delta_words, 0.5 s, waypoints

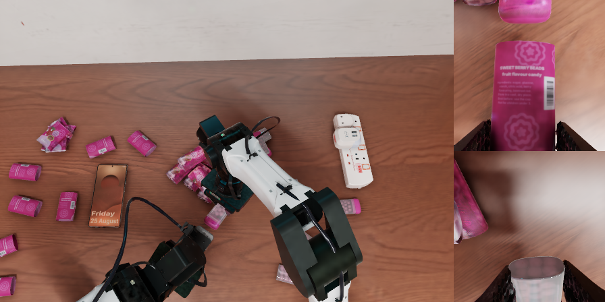R -4 847 250, -11 97 -21, 80 -4 -60, 34. L -82 846 137, 25 87 43, 81 6 -58, 42. Camera 920, 0 91 42, 100 0 0

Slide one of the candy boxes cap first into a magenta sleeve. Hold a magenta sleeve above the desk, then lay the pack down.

R left 9 near 15 tipaway 0 close 4 L right 0 close 5
